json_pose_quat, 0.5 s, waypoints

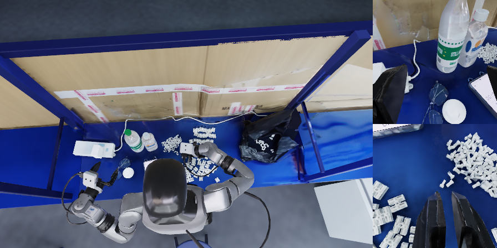R 240 -35 45, 14 69 -71, 99 -13 7, 11. L 163 281 181, 89 -36 -29, -37 -93 4, 80. Camera -34 -40 1026, 40 -2 -91, -7 -100 0
{"right": {"position": [0.240, -0.035, 0.045], "rotation": [0.228, -0.686, -0.619, -0.306], "gripper": 0.011}, "left": {"position": [0.163, 0.281, 0.181], "rotation": [0.128, 0.790, -0.138, 0.584], "gripper": 0.080}}

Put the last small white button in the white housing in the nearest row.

{"right": {"position": [0.232, -0.024, 0.027], "rotation": [0.182, -0.822, -0.411, -0.351], "gripper": 0.010}}
